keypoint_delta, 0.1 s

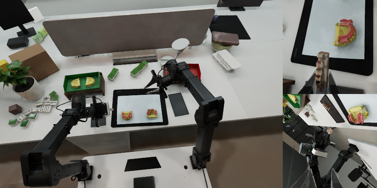R 19 662 443, -88 44 -20, 46 66 -59, 31. L -219 773 379, 57 70 44, 16 42 -89, 16. Camera 887, -1 84 54, 100 2 0

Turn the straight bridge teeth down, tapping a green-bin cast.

R500500500502503497498497503 L522498497517466534513463521
